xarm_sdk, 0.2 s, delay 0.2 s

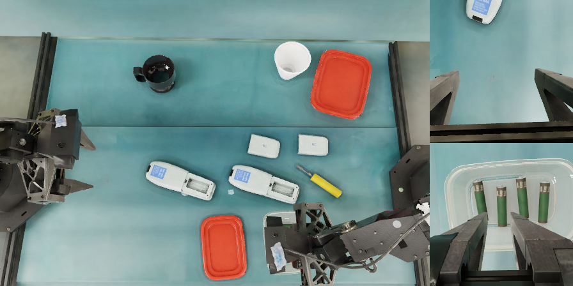R -123 -144 52, -3 28 -96, 100 5 -1, 19. L 10 240 157, 2 -46 -89, -100 -4 0, 66. Camera -144 7 835, 29 1 -96, 2 -100 0
right.set_servo_cartesian([-122.9, -143.9, 52.4, -179.1, -16.1, 92.3])
right.set_gripper_position(247)
left.set_servo_cartesian([9.9, 240.5, 156.8, 179.7, -27.7, -87.5])
left.set_gripper_position(836)

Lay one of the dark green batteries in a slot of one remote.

right.set_servo_cartesian([-120.0, -150.7, 27.0, -179.6, -14.6, 92.9])
right.set_gripper_position(257)
left.set_servo_cartesian([9.9, 240.6, 156.8, 179.8, -27.7, -87.5])
left.set_gripper_position(844)
